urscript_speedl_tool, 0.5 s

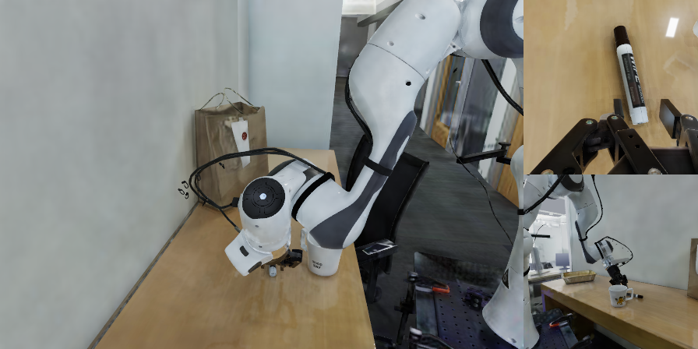R 35 497 675, 8 80 60, 99 1 -16, 44. Camera 529, 1 36 93, 100 -2 0

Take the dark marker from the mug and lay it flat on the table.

speedl(in_tool([0.026, 0.000, -0.115, 0.00, 0.00, 0.00]), a=5)
rq_move(0)
